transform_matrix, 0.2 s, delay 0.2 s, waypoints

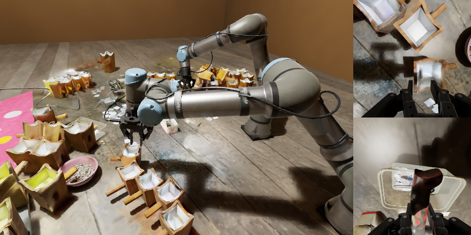R 313 -706 113, -2 44 -90, -100 -5 0, 31. L 708 -162 155, 11 -3 -99, 96 -27 12, 38. Camera 686 498 681, -20 -82 -53, -97 23 0
right matrix: 0.046 -0.999 -0.021 0.313 -0.897 -0.050 0.439 -0.706 -0.439 -0.002 -0.898 0.113; gripper: 0.031
left matrix: 0.274 0.955 0.113 0.708 0.962 -0.272 -0.032 -0.162 0.001 0.118 -0.993 0.155; gripper: 0.038

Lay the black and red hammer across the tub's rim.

right matrix: 0.056 -0.998 -0.027 0.314 -0.899 -0.062 0.434 -0.708 -0.435 -0.001 -0.900 0.107; gripper: 0.000
left matrix: 0.273 0.956 0.111 0.708 0.962 -0.271 -0.036 -0.162 -0.004 0.116 -0.993 0.151
